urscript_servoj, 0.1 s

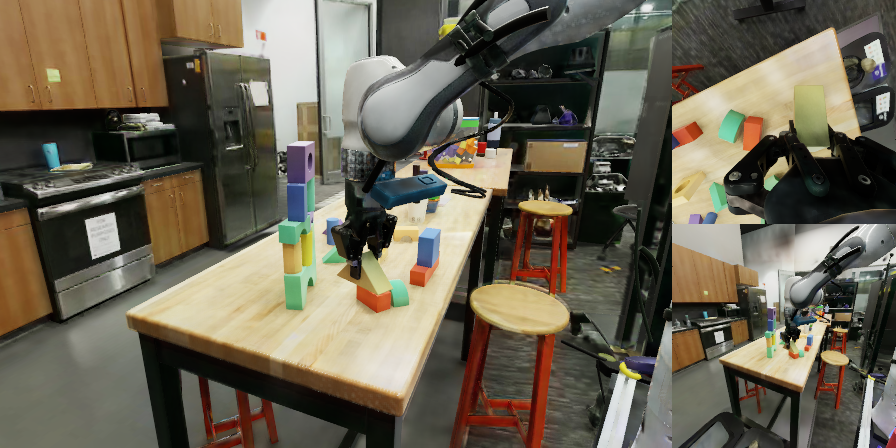R joints -3 -12 9 -140 1 131 15, 464 48 136, 2 0 -100, 18 98 1, 37. Camera 88 580 424, 61 -74 -30, -77 -63 -1
servoj([-0.0537, -0.2017, 0.1562, -2.4406, 0.0101, 2.2813, 0.2661])
rq_move(147)

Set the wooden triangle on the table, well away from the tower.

servoj([-0.0446, -0.1774, 0.1583, -2.5490, -0.0047, 2.4317, 0.2034])
rq_move(255)
